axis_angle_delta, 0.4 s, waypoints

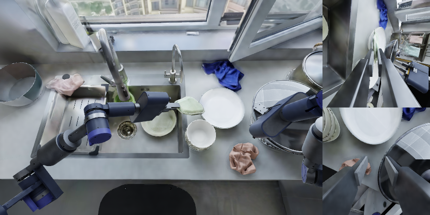R 441 -443 365, 21 -4 -98, 61 -78 16, 33. L 517 -153 345, 28 -81 -51, 16 -49 86, 6. Camera 227 -117 965, 42 3 -91, 1 -100 -3

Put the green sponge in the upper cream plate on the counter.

right position: 0.0 0.0 0.0; gripper: 3.4
left position: 2.4 -15.6 -0.9; rotation: 0.07 0.17 -0.98 5.7; gripper: 0.0
